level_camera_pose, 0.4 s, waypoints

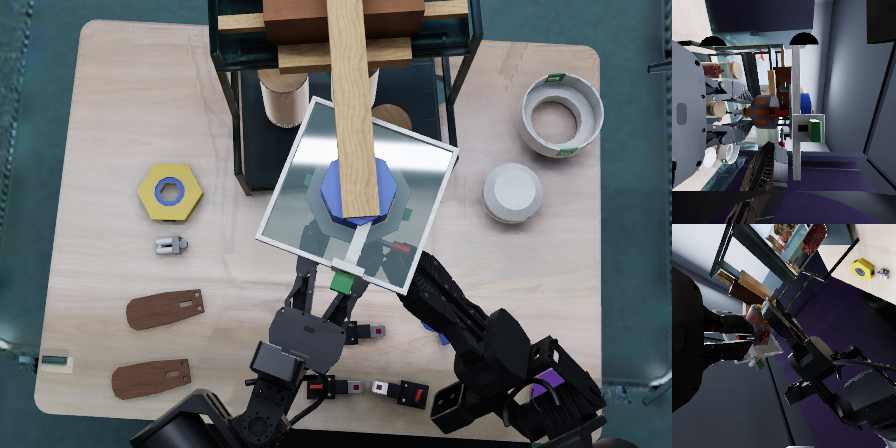R 67 855 133, -69 -36 62, -27 -67 -69, 12. L 20 919 193, 36 0 93, 93 0 -36, 34. Camera 1206, 0 98 20, 100 0 0
R517714283431464562473433431012 L505730298536500593593500464034

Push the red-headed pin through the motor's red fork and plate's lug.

R516714283431464563473432432000 L504729297536500593593499464034
